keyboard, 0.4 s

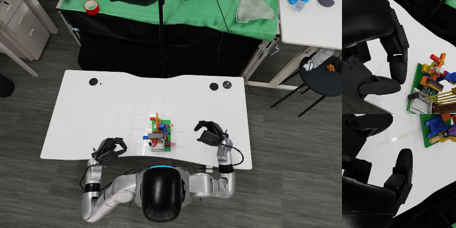R 129 924 242, -70 70 -13, -23 -5 97, 38, tips 3 62 134, 1 109 129, -42 45 65. L -230 927 168, 71 71 -5, -16 9 -98, 0, tips 17 -82 121, 16 -86 126, -36 -43 61. Camera 1091, 0 93 36, 100 0 0

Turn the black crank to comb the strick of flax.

R> d7 r6 s6 i1 q1 z7
